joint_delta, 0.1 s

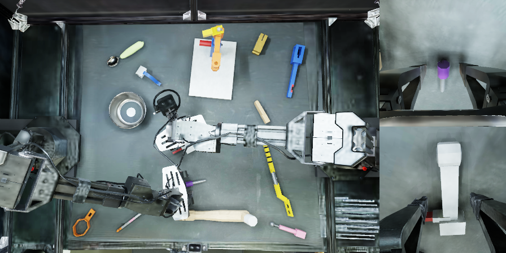R joints -5 36 -14 1 66 59, 34 35 29, 0 2 -100, 44 -90 -2, 45. L joints -18 22 13 12 42 139, -118 21 16, 7 -24 -97, 97 23 1, 44. Camera 1 -7 855, 8 2 -100, 0 -100 -2

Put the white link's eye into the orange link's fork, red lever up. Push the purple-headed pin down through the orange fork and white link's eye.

R504511500499500503501 L500500500500500500501
